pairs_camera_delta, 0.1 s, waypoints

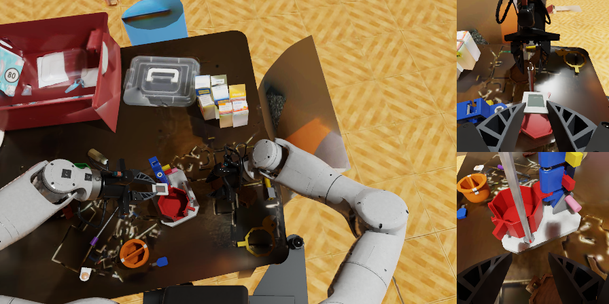R -51 111 1141, -70 37 61, -6 -88 47, 43. L -209 101 1009, 72 12 69, 20 91 -37, 33. Camera 1194, -1 -38 -92

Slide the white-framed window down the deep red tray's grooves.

R: position x=+0 y=+0 z=+0 rotation rx=+0.1 ry=+0.0 rz=+0.1 grip=+1 | L: position x=+11 y=+41 z=+26 rotation rx=+8.3 ry=-14.5 rz=+41.0 grip=-33
